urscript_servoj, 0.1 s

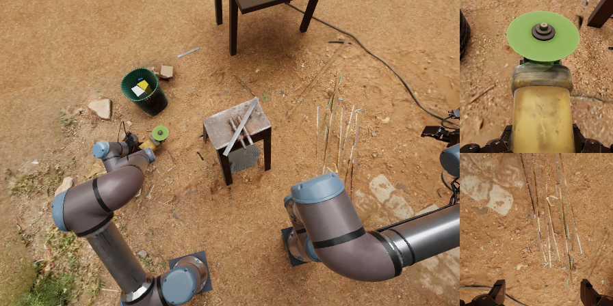R joints 4 -101 100 -103 -72 -42, 250 -717 162, 34 -22 -92, 64 76 6, 88. L joints 100 -36 94 -158 -117 250, 680 400 -343, 24 -41 -88, -88 -48 -2, 68. Camera 128 50 930, 31 -8 -95, -25 -97 0
servoj([0.0688, -1.7584, 1.7383, -1.8004, -1.2491, -0.7371]) # right
rq_move(0) # right
servoj([1.7530, -0.6263, 1.6336, -2.7587, -2.0423, 4.3697]) # left
rq_move(57) # left

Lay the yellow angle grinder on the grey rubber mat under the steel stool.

servoj([1.7190, -0.6716, 1.7339, -2.7557, -2.0756, 4.3369]) # left
rq_move(174) # left
